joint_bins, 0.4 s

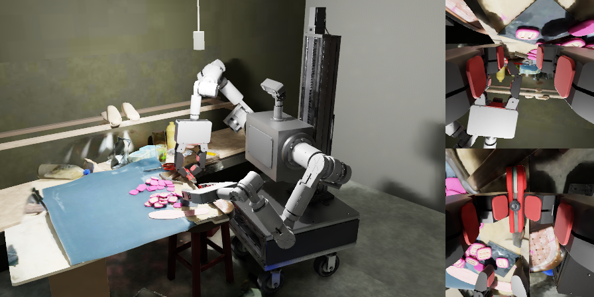R joints 47 83 142 83 137 -70 -38, 454 -218 42, 12 0 -99, -99 -3 -12, 3. L joints -115 -94 107 -120 -61 93 -152, 493 -27 45, 10 -93 -36, 99 11 0, 71. Torso joints 44. Base. Camera 1001 1546 855, -36 -87 -34, -92 38 0

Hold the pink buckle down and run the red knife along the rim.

128 128 128 128 128 128 128 0 140 125 124 118 133 126 133 162 128 128 128 128
